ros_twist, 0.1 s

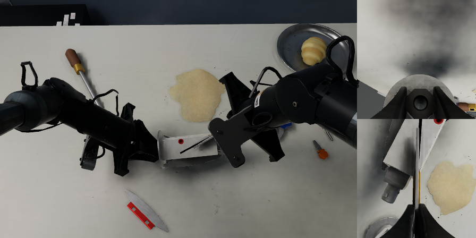R 340 -85 134, 32 24 -92, 76 52 40, 3. L 323 72 54, -14 -73 -67, 98 1 -20, 26. Camera 66 22 640, 49 -1 -87, -1 -100 0

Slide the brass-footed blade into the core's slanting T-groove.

right_twist: {linear: {x: -0.004, y: 0.025, z: -0.004}, angular: {x: 0.00, y: 0.00, z: 0.00}}
right_gripper: {position: 0.000}
left_twist: {linear: {x: 0.016, y: 0.003, z: 0.005}, angular: {x: 0.02, y: -0.06, z: 0.03}}
left_gripper: {position: 0.000}
